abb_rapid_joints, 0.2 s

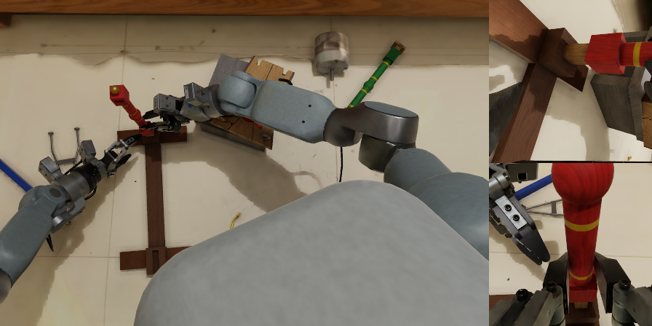R joints -30 74 -32 53 23 3 -32, 514 117 134, 28 82 -50, 95 -32 0, 22. L joints 22 -47 64 -53 -122 21 32, 482 159 88, 36 -74 -56, 11 -56 82, 100. Camera 93 13 1203, 20 -9 -98, -41 -91 0
T_ROB_R: MoveAbsJ [-30.1,73.8,-32.2,53.0,23.0,2.7,-31.6], vmax, fine, tool0;
T_ROB_R: g_MoveTo 22.0;
T_ROB_L: MoveAbsJ [22.5,-47.0,64.3,-53.1,-121.6,21.2,31.8], vmax, fine, tool0;
T_ROB_L: g_MoveTo 100.2;

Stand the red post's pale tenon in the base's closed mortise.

T_ROB_R: MoveAbsJ [-30.2,73.8,-32.4,52.9,22.8,2.8,-31.3], vmax, fine, tool0;
T_ROB_R: g_MoveTo 0.0;
T_ROB_L: g_MoveTo 101.0;
